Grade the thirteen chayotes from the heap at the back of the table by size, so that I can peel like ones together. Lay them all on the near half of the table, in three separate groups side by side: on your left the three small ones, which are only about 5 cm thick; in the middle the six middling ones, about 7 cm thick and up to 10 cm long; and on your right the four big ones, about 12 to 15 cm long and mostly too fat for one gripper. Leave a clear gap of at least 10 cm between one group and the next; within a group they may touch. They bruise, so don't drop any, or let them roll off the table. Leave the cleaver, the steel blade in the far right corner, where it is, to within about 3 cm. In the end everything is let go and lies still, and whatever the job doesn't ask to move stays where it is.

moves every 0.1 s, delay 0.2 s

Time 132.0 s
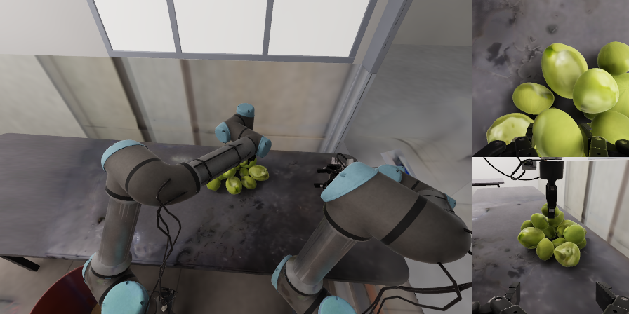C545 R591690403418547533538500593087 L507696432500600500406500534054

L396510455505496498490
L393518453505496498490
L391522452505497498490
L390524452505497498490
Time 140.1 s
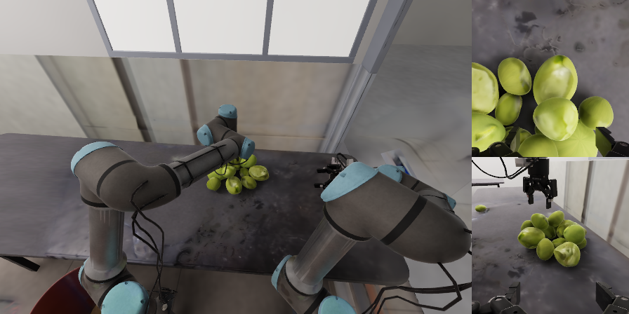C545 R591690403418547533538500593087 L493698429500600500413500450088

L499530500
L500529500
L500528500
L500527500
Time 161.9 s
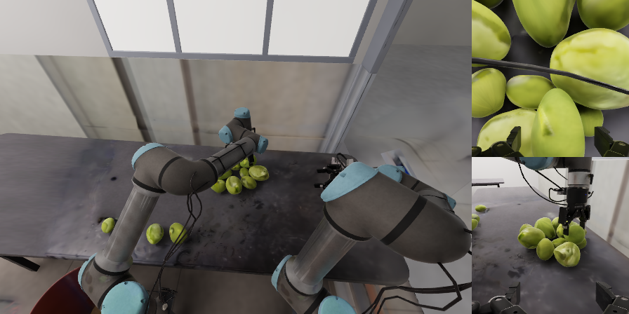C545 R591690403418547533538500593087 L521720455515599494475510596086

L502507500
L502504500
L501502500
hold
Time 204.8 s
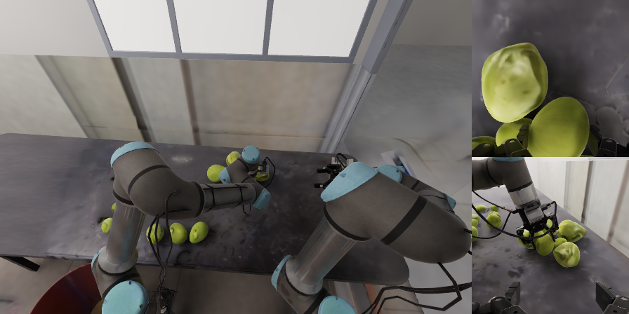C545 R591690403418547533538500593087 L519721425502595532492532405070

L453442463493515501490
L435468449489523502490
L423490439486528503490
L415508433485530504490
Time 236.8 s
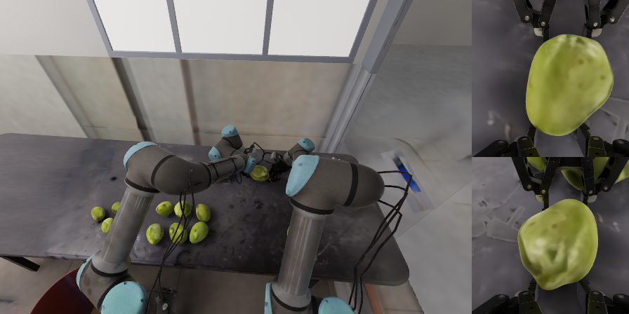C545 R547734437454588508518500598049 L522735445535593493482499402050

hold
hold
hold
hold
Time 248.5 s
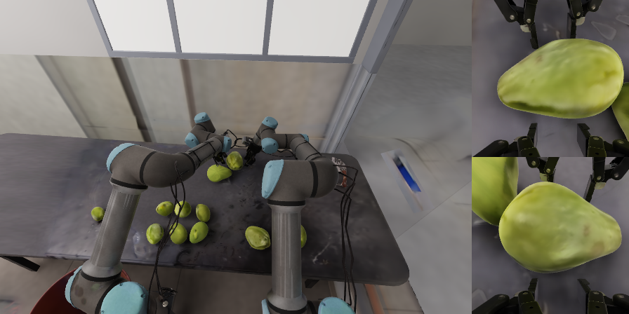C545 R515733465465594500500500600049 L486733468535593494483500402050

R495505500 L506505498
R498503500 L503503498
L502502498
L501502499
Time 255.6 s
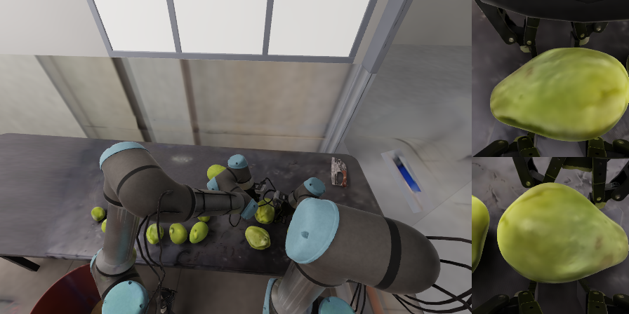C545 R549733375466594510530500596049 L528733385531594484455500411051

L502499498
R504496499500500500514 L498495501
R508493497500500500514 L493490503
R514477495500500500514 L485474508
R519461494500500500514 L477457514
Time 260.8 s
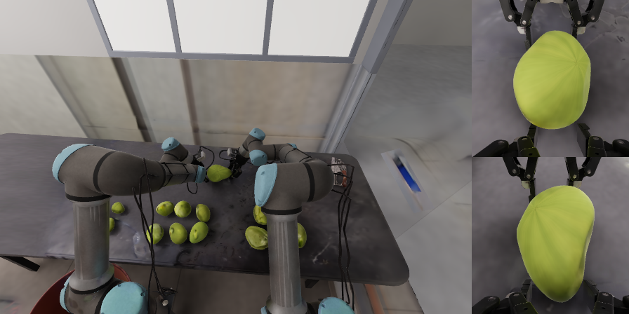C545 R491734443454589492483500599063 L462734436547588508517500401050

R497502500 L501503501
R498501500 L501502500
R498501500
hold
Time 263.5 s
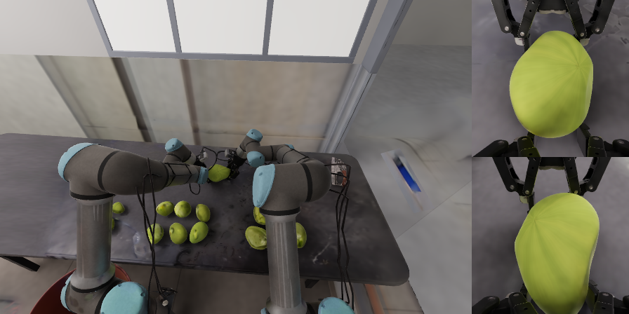C545 R489735442454589492483500599064 L465735436546588508517500401051

R501499501 L499499500
R498499500 L502498501
R498493500 L503491502
R498487500 L503485502
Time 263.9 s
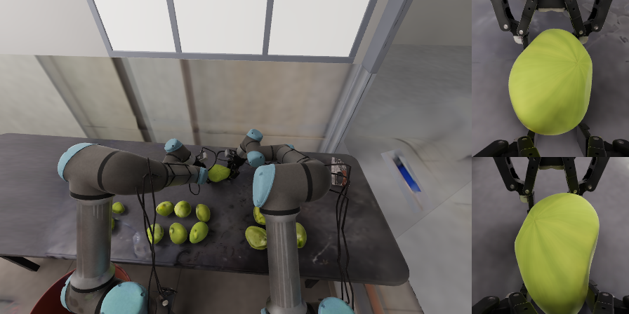C545 R489735442454589492483501599064 L465735436546588508517500401050

R498480500 L502479502
R499474500 L502473502
R499477500 L502477502
R499483500 L502482501
R499489500 L502488501
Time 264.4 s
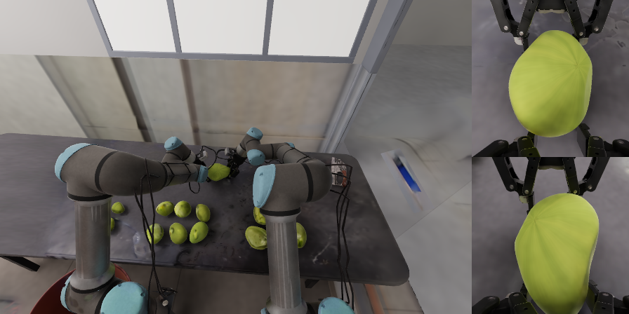C545 R489731442454589492483501599064 L465731436546588507517499401050

R499493500 L501492501
R499495500 L501494501
R499496500 L501495501
R499496500 L502496501
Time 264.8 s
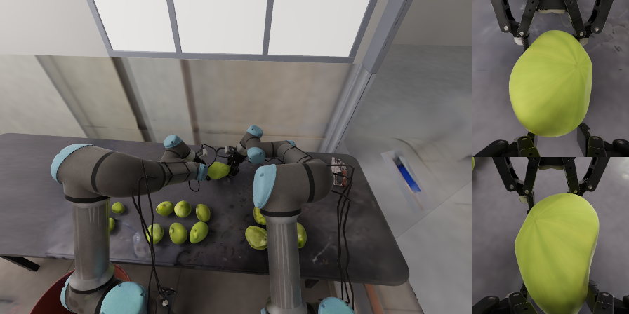C545 R489729442454589492483501599064 L465729436546588508517499401050

R499496501 L502496501
R499496501 L502496501
R506496499 L511496501
R513496498 L520496500
R532496495501501500500 L539496498500501500500
R548496492 L555495496
R566496489501502500500 L573495493500503500500
R579496487500503500500 L586496491500503499500
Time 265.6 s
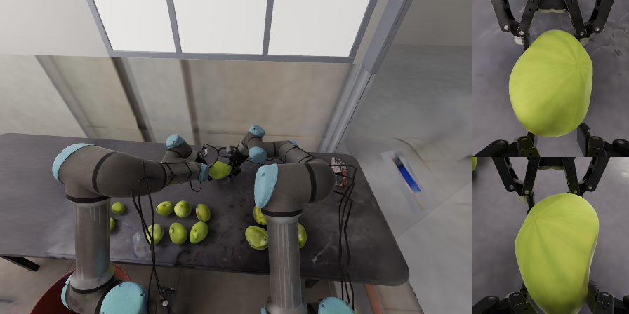C545 R496729442455589492484501599064 L472729435546589507517499401051

R588496486500503500500 L595496490501504499500
R593496485500503501500 L600496489501504499500
R596496484500503501500 L602496488501504499500
R597496484500503501500 L603496488501504499500
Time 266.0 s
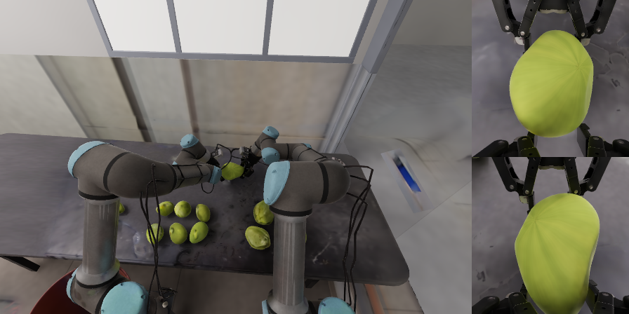C545 R513728440455589493486501599064 L489729434546589506515499401050

R597496484500503501500 L604496488500504499500
R597496484500503500500 L604496488500504499500
R597496483500503500500 L604495486500504499500
R597496481 L604496485500504500500
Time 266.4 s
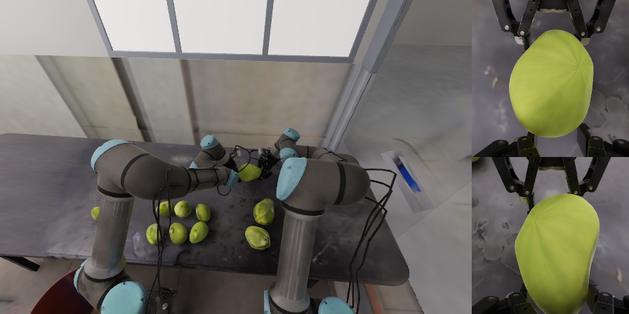C545 R537728437454589494489501599064 L513728432546589505512500401050

R594496473500503501500 L601495476500504500500
R591496465500503501500 L598495469500504500500
R582496451500503501500 L589495454500504499500
R574497439500503501500 L581496442501504499500
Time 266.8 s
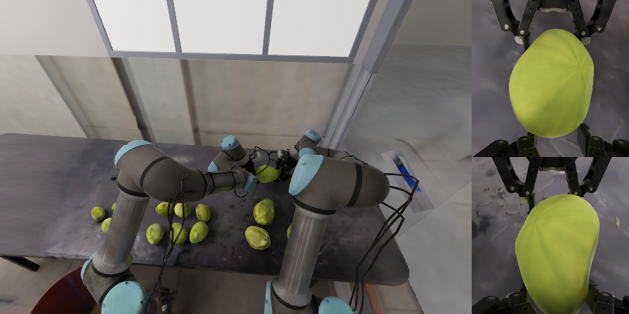C545 R564727431454589496492501600064 L540728427546589503509499400050

R560497425 L567496428501503499500
R549497416500503500500 L556496419501503499500
R538497409 L545494412501503499500
R531497406501503500500 L537493408500503499500
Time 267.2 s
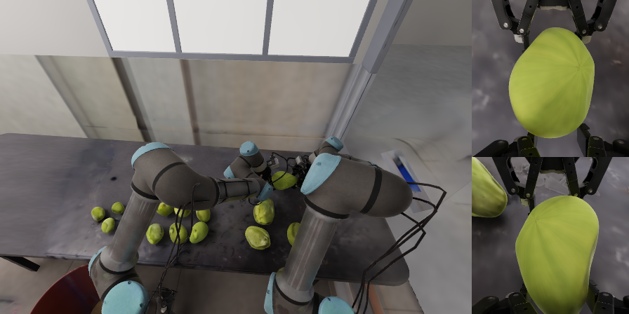C545 R581727415454589497495501600064 L556728412546589503507499400051

R524498410 L531494411500503499500
R520498415 L527494416
R515504431 L521499432
R510509446 L517504447
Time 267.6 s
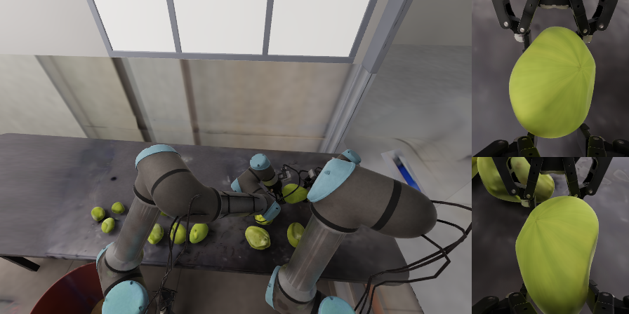C545 R588726396454589498497500600064 L563728393546589502505499400050

R505514465 L512510465
R502518479 L509513479
R500519488 L506515489
R498520494 L505517494
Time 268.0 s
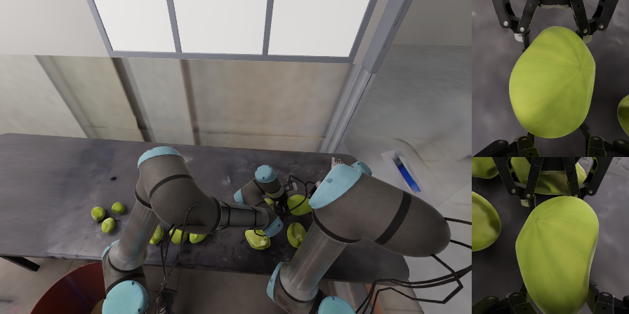C545 R591728384454589499497500600064 L567729382546589501504499400051

R498516496 L504513496
R497511498 L504508498
R497506498 L504503498
R497503498 L504500498
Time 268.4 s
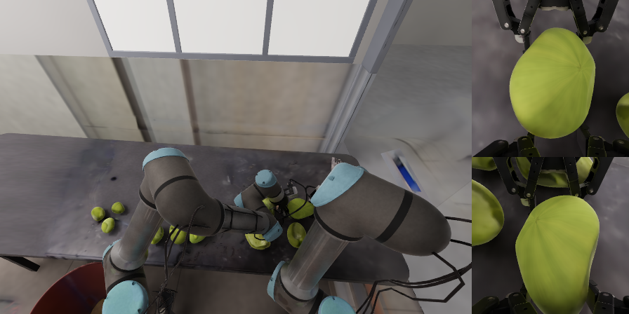C545 R591732383455589499497500600064 L567733380546589501504499400051

R497502498 L504499498
R497501499 L503498498
R497501499 L503498499
R497501499 L503498499
R502498499499501501523 L498494499
R507495499499501501523 L493491499
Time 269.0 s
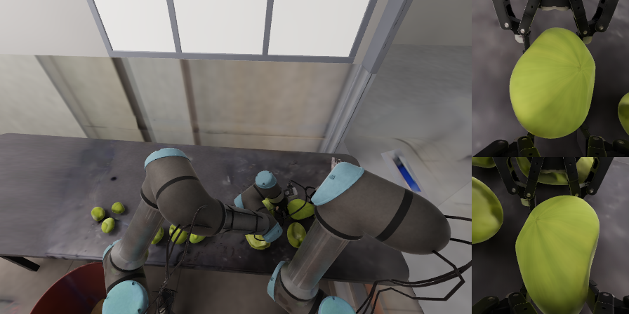C545 R591733383455589499497500600064 L567734380546589501504499400051

R514480499499501501523 L485476499
R522465501500500500523 L478461499
R520447501501493495513 L468447501
R516433501501487490500 L461438501
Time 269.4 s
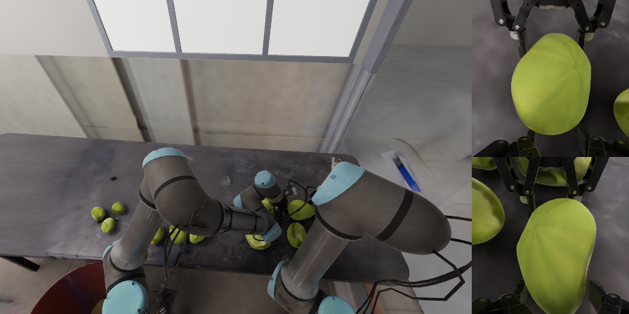C545 R593731383454589498498501600087 L565731380546589501504499400050

R507417502503476483500 L450438503500505501500
R498405503504468477500 L442440505500509503500
R491395504507461472500 L426447508501519506500
R487390505510457470500 L413453511501527509500
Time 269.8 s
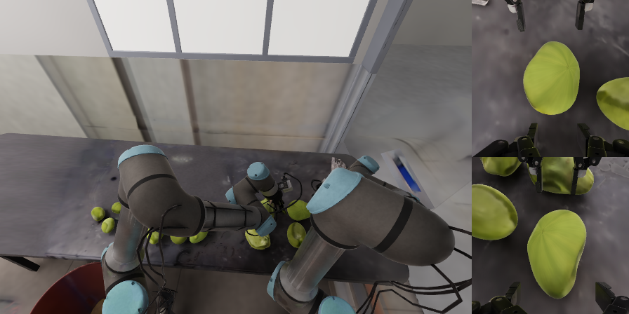C545 R597715383463593494485500599087 L555717380546589500502500400050

R486388505513456470500 L401457513502532510500
R485389506516456471500 L394459515503535511500
R486399505516460475500 L391459516504536511500
R487409505516464478500 L389460516505537511500
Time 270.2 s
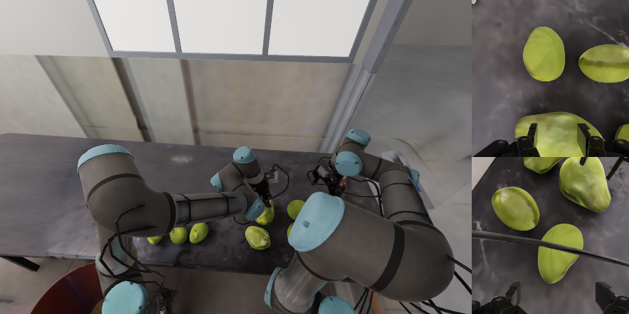C545 R593686385491600496447499585087 L531706383536593491476500403050

R489428503513472483500 L388461516505537511500
R492444503511478487500 L387461517506537511500
R495463502507486492500 L386461517507537511500
R497477501505492495500 L386461517508537510500
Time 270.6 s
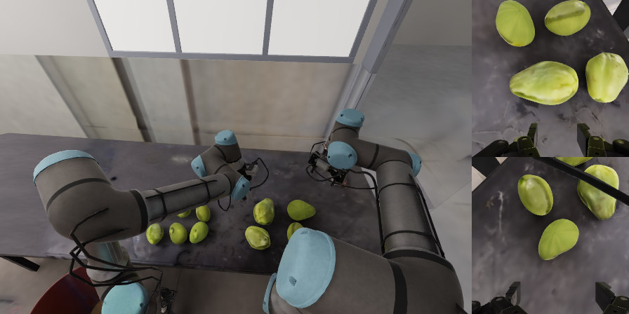C545 R591669386505600506428499570087 L508698386525596486451500413050

R498487500503496498500 L386461517509538509500
R499493500 L386461517510538509500
R500496500 L387461518510538508500
R500498500 L387461518511537507500
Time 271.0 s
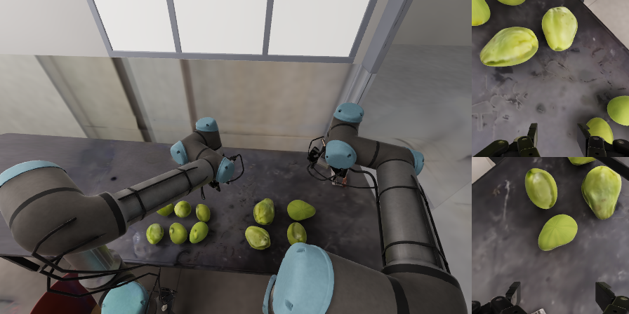C545 R590664386508599511424499565087 L480689390512598487426500432050

L387462518511537506500
L387462518512537505500
L387462518512537504500
L387461518513537504500
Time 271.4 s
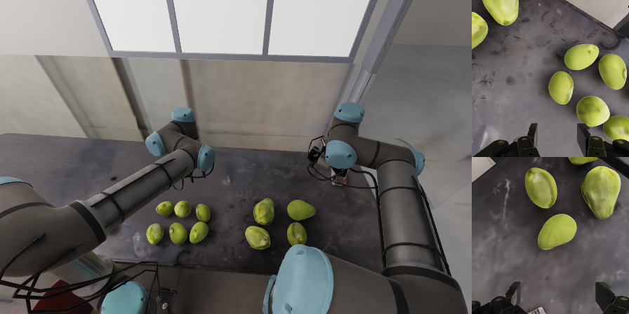C545 R590663386508599511424499564087 L453680394504600493409500458050

L389462517513537503500
L391462517513536502500
L403466515512532501500
L413469514511529500500
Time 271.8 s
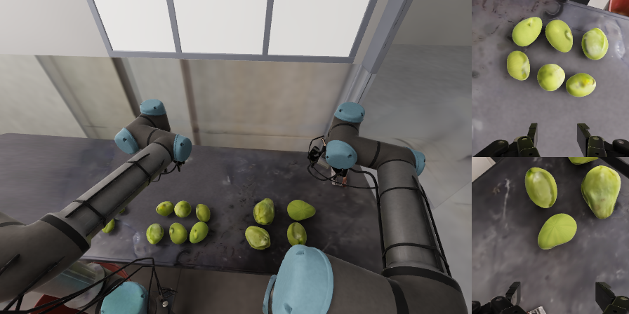C545 R590663386508599511424499565087 L426672398500600503401501488050

L431475511509523500500
L445480509507518500500
L463486506505512500500
L477490504503507500500
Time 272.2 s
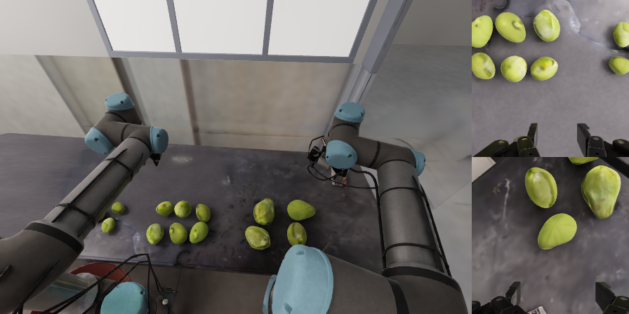C545 R590663386508599511424499565087 L407665401502599511401500511050

L487494502502504500500
L493496501
L497498501
L498498501
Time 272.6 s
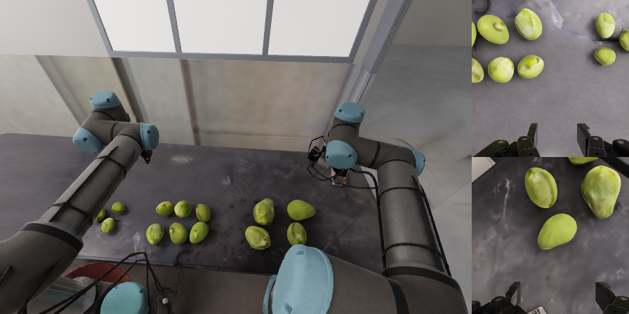C545 R590663386508599511424499565087 L401663402502599513402500517050

L499498501
hold
hold
hold
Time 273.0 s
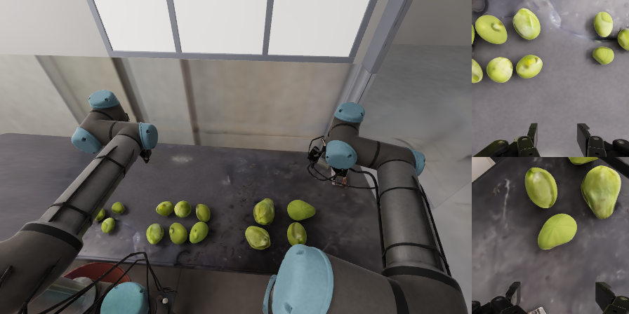C545 R590663386508599511424499565087 L401663402502599513402500518050

hold
hold
L501501500500500500537
L501501500500500500537
L501501500500500500537
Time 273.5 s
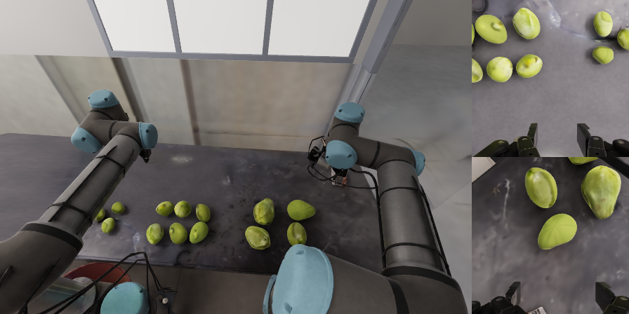C545 R590663386508599511424499565087 L401663402502599514402500518050

L501501499500500500537
L500501499500500500524
L500501499500500500508
hold
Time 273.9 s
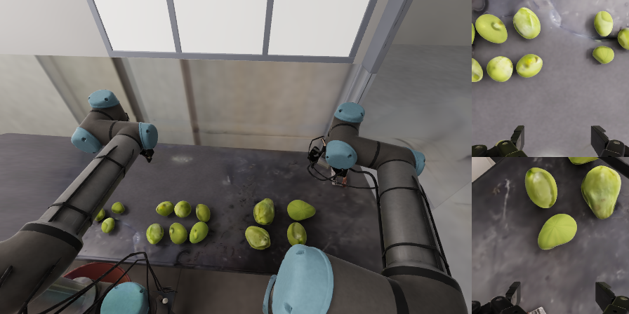C545 R590663386508599511424499565087 L401663402502599514402500518088

hold
hold
hold
hold
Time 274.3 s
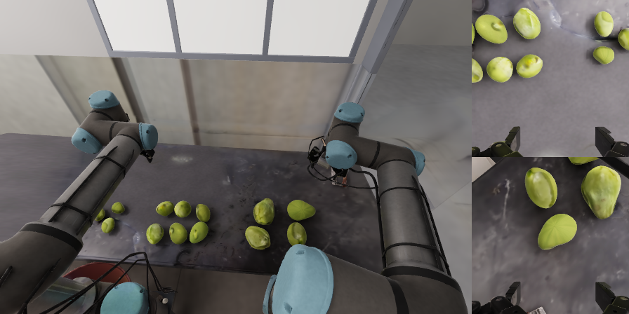C545 R590663386508599511424499565087 L401663402502599514402500518087

hold
hold
hold
hold
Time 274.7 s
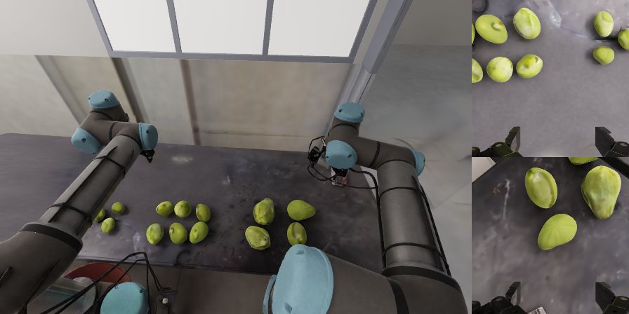C545 R590663386508599511424499565087 L401663402502599514402500518087

hold
hold
hold
hold
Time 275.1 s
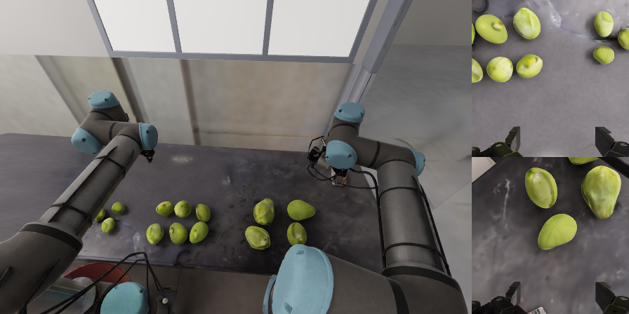C545 R590663386508599511424499565087 L401663402502599514402500518087

done
